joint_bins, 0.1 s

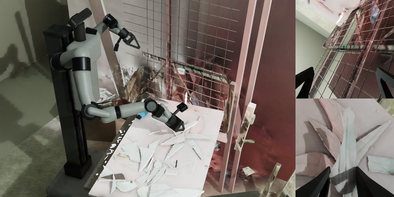R joints -24 27 -31 -100 12 49 -30, 558 -45 65, 43 52 -74, 80 -60 4, 36. L joints -162 157 -122 -141 -38 -61 -73, 202 264 330, 78 1 -62, -34 84 -42, 89. Camera 883 -1453 1231, -28 78 -56, 94 34 0

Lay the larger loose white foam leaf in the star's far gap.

123 107 131 156 118 119 132 88 128 128 128 128 128 128 128 252
